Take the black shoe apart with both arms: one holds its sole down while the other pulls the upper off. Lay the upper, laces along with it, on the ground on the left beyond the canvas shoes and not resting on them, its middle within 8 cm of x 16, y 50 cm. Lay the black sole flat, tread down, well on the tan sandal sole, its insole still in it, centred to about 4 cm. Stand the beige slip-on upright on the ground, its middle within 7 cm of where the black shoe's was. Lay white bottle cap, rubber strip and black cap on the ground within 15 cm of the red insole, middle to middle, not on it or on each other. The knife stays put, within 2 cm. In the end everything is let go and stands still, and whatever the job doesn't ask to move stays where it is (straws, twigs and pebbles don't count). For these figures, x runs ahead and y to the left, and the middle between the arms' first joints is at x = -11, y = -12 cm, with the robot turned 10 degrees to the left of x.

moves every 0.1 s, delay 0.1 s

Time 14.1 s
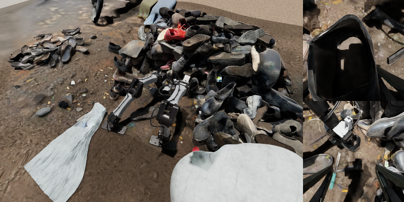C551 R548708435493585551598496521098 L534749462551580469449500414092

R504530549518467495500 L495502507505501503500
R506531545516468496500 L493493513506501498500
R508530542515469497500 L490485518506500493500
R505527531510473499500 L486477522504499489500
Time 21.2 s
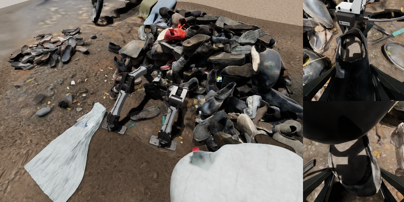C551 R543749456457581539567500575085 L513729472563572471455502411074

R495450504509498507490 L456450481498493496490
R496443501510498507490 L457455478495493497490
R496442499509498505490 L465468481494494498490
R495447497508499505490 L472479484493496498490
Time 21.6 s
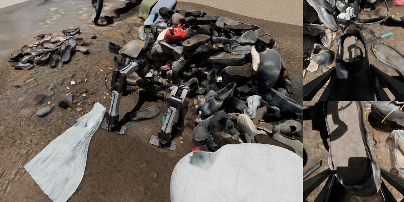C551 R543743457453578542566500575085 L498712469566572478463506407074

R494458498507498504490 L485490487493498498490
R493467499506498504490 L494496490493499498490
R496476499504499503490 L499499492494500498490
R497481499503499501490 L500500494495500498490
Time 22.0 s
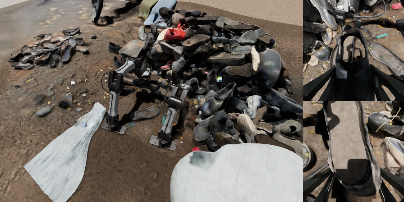C551 R542737456452576543566499575085 L493709467567572479465505406074

R500492497499500499490 L501504497496500499490
R502503494496501497490 L502507500497500500490
R502502494496501497490 L502507500
R501501495496501497490 L502507500
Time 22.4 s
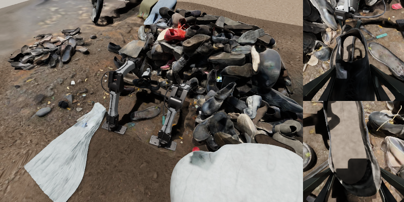C551 R543737455452577543566500575085 L493709467566572479465504406074

R499499495497500499490 L502507500
R498498496 L502507500
R497498496 L502507500
R497498496 L502507500
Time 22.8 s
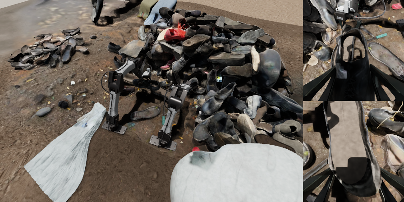C551 R543738455454578542567499575085 L493709467566572479465504406074

R498498496 L502507500
R497498496 L501506501
R497498496 L501506501
R498498496 L501506501
R498498496 L502506500
R497498496 L502506500
R497498496 L502506500
R498498496 L501506500
R497498496 L501506501
R498498496 L501506500
R487485494501494502490 L489500500498497501490
R476472492505488504490 L477494499498495501490
R471469487504484504490 L459486502499491501490
R468466484505481504490 L445474504501487501490
R467465482505480503490 L435457507506485500490
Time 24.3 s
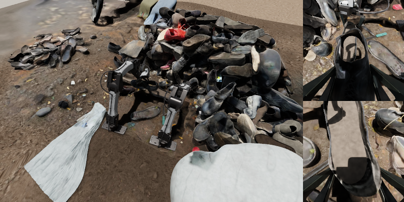C551 R540737452450578537560501580085 L486710468567572480471500404074

R467467479505479503490 L432448507509485500490
R467474473502480503490 L430453505508484501490
R466482467500480503490 L430460505506484502490
R466486465499480502490 L429471509502483502490
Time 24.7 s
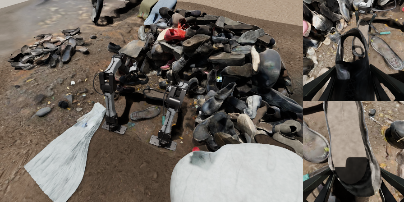C551 R533734447444578528544500590085 L464698474570572499491507401074

R466489462498479501490 L428480512500482502490
R466492460497479501490 L427486513498479502490
R467494460496480501490 L427492515495477502490
R468495459496480500490 L427499522496476502490
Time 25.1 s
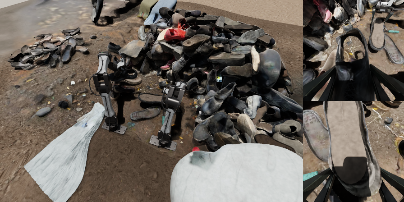C551 R525734441440578518526498596085 L440691479568572517514510402074

R468495458496480500490 L426505529497475502490
R469495457496480500490 L425510530496474502490
R469495457495480500490 L424510532496473502490
R472499461496481499490 L423510533497472503490
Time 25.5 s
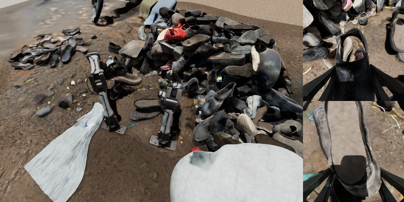C551 R517735433438578507507497600085 L416691488561572532539508408074

R473503465498481499490 L422510533497471503490
R480512470497485499490 L426522533497472503490
R486519475496489499490 L428533533497472503490
R493521483497493499490 L436540534501475505490
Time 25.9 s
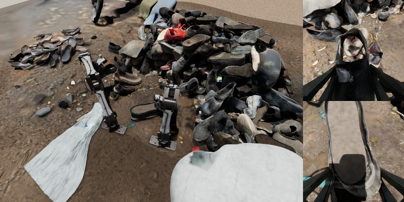C551 R509739426439579497491497600085 L394695496549574545562506422074

R496523487497495499490 L440540538506476508490
R497518489496497500490 L446549541509479510490
R496514488495497500490 L448551544512480512490
R496508487495498500490 L454544540513484513490
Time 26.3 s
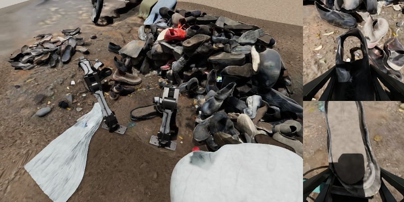C551 R509743426440580497487494599085 L381713503538576552576506435074

R497505486494498500490 L458538537512486512490
R499502486493499499514 L465530530511489510490
R502500487493500498509 L471531523508491508490
R501500487493500498512 L477532515506493506490
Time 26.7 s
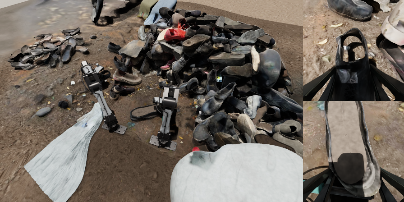C551 R509744426440580497487494599090 L374726510528575560581515443074

R501500487493499498500 L480530512505494505490
R505488487493501498500 L481521510504495505490
R510476487493503497500 L481512510504495505490
R514461487493505497500 L483509509503495505490
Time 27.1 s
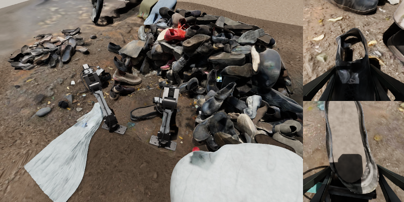C551 R509743426440580497487494599097 L373733512526574562582518445074

R516449487493508498500 L485508507502496504490
R514449485492507498500 L490505505501497503520
R510456482491506499500 L494502505501498502520
R504472479489504500500 L494502504501498502523
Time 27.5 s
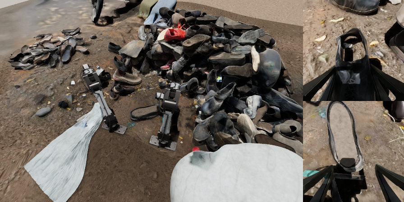C551 R514731429440580504494491599097 L372733512525573563582519445083

R501484478489503500500 L493503504501498502506
R499490480490502500500 L492489500500497503500
R499492483492501499500 L491476496499495503500
R499496485493500499500 L494459493499495503500
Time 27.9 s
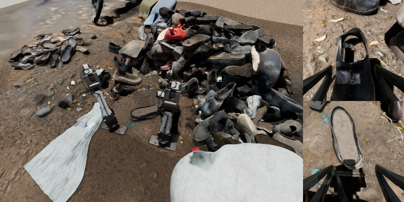C551 R515727427440580502496494600097 L373733512526574563582518445097

R498499487494499499500 L496442492501496504500
R498499487494499499500 L497435493502496504500
R498499487494499499500 L499436493503496504500
R498499487494499499500 L497454494502496504500
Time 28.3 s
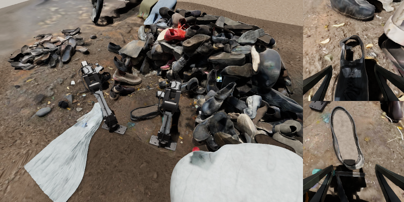C551 R515727427440580502496494600097 L373722510526574562582518445097

R498498487494499499500 L497473493500496503500
R499499487494499499500 L496486496500496502500
R499499488495499499500 L495488499500497503500
R500499489496499499500 L495490502502498503500
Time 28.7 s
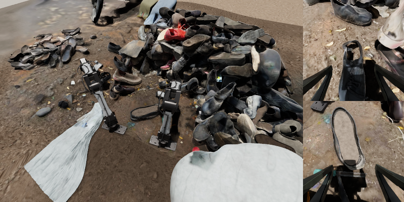C551 R514727427439580501496496600097 L374717509525574562582518445097

R500499490496499499500 L496493504502499503500
R500499490496499499500 L496492504503499503500
R500499490496499499500 L495492504503499503500
R500499490496499499500 L495492504503499503500
R499499490496499499500 L495492504503499503500
R499499491496499499500 L495492504503499503500
R499499491496499499500 L495492504503499503500
R500499491496499499500 L495492504503499503500
R500499491496499499500 L496492504503499503500
R500499491496499499500 L495493504503499503500
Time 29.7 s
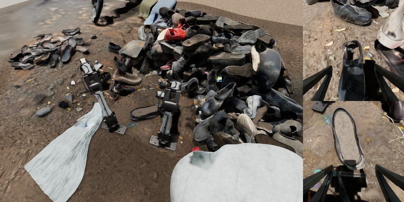C551 R514727426439579501496496600097 L374717509526574562582517445097

R500499491496499498500 L496493503502499503500
R500499491496499498500 L496494503502499503500
R501500492497500498500 L497494502502499503500
R501500493 L496494502502499503500
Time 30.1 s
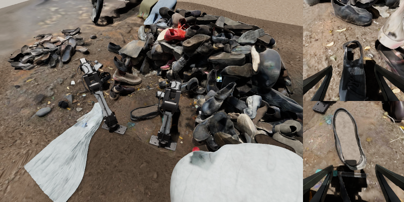C551 R514727426439579500496497600097 L374716509525574562582518445097

R501500494 L496494502502499502500
R501500494 L496494501501499502500
R501500494 L497494501
R501500494 L497494502
R501500494 L497494502
R500499494 L497494501
R500499494 L497494501501499502500
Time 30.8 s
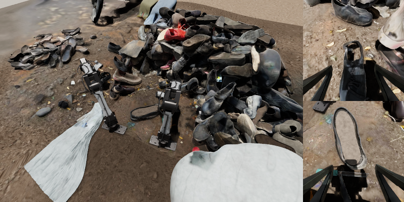C551 R515727425440580499496498600097 L374716510525574563582518446097

R499499495 L497494501
R499500496 L497494501
R499501497 L497494501
R499501497 L497494501
R499501497 L497494501
R499501497 L497494501
R499501497 L497495501
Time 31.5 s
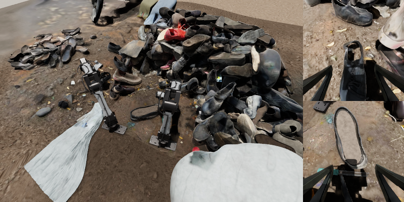C551 R515727425441580499496498600097 L374716510525574563582519446097

R499501497 L498496501
L499497500
hold
hold
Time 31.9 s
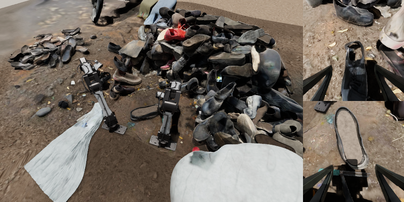C551 R515727424441580498496499600097 L373715510524574563582520446097

hold
R495497507501505501500 L511490499500504505495
R490496513501510501500 L522481498499508510495
R487494524501519500495 L538470497497515516485
R486492536502526500495 L553462496496522521487
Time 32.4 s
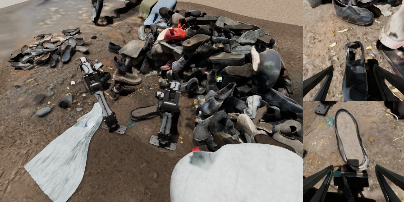C551 R513727424441581498501503600096 L375713510521575562579524444090

R488493547502534498492 L563470495493527524480
R489494554502540496495 L565485492489529526486
R489492558502543496492 L564502491486529528480
R490489562503545496495 L563514492485529529487
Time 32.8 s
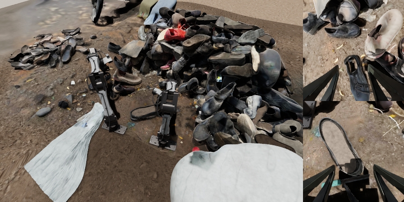C551 R507725431446584511529507595087 L396698513518579558554542427064

R491489568503547496492 L557533496484528529484
R492489572504548497495 L551549500484526528490
R492486574506548496492 L536557504485520524490
R492483578507548496495 L524554507488515520495
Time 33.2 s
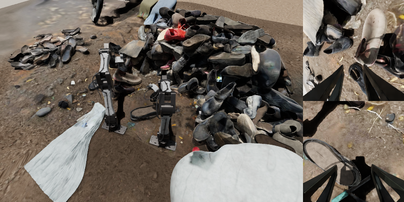C551 R501724442459588523565510575077 L418696515511585551517549414044

R490491582507548497492 L508541506491509514500
R488500584506549497494 L499531504493505510500
R487515582503548496492 L494524502494502506500
R486524580501548494494 L495523501494501504500
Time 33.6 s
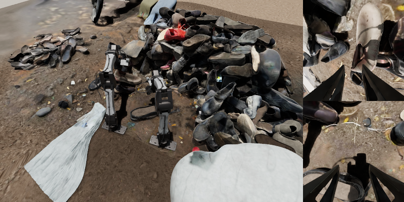C551 R495723458477592533590507542067 L424702516505588547503547412040

R487526579502544494493 L495524499494500501500
R489527573503541494500 L496523498493500500500
R494523559503534495495 L496524498493500500500
R498520549503529495500 L496524498493500500500
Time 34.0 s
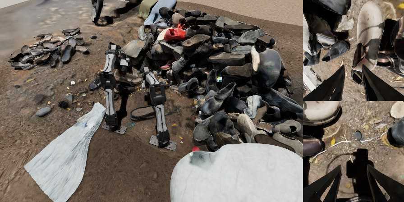C551 R487731478495593535600503506059 L423702516505588547503547412040

R501516536503522496500 L496524498493500500500
R502515530503517496500 L496524498493500500500
R504514520502512496500 L496524498493500500500
R504512516503507497500 L497523498493500500500
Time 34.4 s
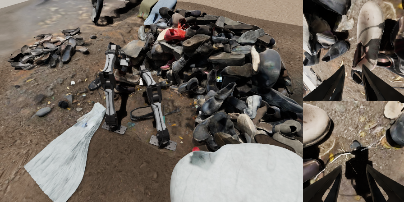C551 R485734487504594535599501486057 L423702516505588547503547412040

R504511514503504497500 L498521497494500500500
R503509515505503498500 L500513497496501500500
R503507518506502499500 L500507497
R503505521507501500500 L500506497
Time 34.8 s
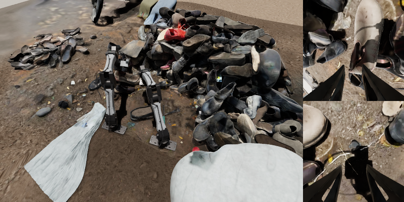C551 R486735487506594533598500483057 L422706516504590543503543410040

R503505521507501499500 L500506497
R501505520507500499500 L500505497
R500505520507500499500 L500504498
R501505520507500499500 L500504498
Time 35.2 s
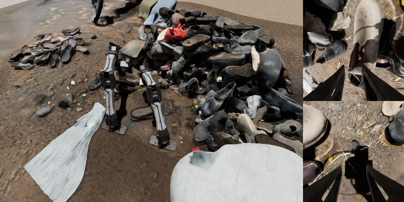C551 R486735487506594533598500483057 L422707516504590543503543410040

R501505520507500500500 L500504498
R501505520507500500500 L501504498
R500505520507501500500 L501504498
R500505520507501500500 L501504498
R501505520507500499500 L501504498
R501505520507500499500 L501504498
R500505520507500499500 L501504498
R500505520507500500500 L501504498
R501505520507500500500 L501504498
R500500500500500500500 L500500500500500500500
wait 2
R500498506
R500497510504500501500
R499498516507500501500
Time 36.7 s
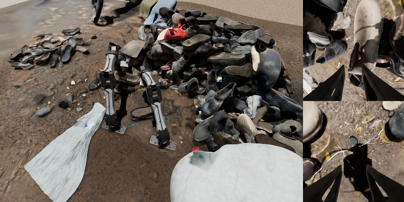C551 R487736484507595529598498483057 L422707516504590543503543410040

R499500526510500501500
R498501530512500501500
R498500530512500501500
R498501528511500501500
R499502524509500500500
R500503523509501500500
